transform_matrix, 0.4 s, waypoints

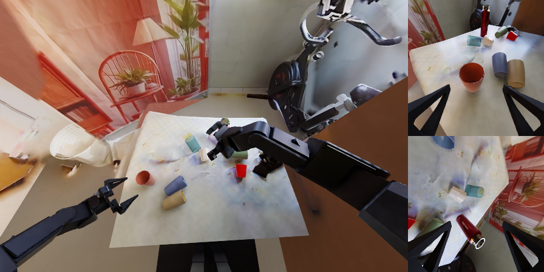R 487 -25 251, 38 46 -80, 56 57 60, 98. L 307 361 132, 62 -66 -43, -73 -68 -1, 100. Base. Camera 217 24 760, 50 0 -87, 0 -100 0
right matrix: -0.735 0.563 0.379 0.487 0.677 0.571 0.464 -0.025 0.045 0.597 -0.801 0.251; gripper: 0.098
left matrix: 0.285 -0.733 0.618 0.307 -0.322 -0.681 -0.658 0.361 0.903 -0.011 -0.430 0.132; gripper: 0.100
base: 0.000 0.000 0.000

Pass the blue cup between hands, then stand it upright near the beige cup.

right matrix: -0.683 0.710 0.172 0.457 0.587 0.393 0.708 -0.007 0.435 0.584 -0.685 0.260; gripper: 0.100
left matrix: 0.446 -0.772 0.453 0.314 -0.552 -0.636 -0.540 0.319 0.704 -0.009 -0.710 0.142
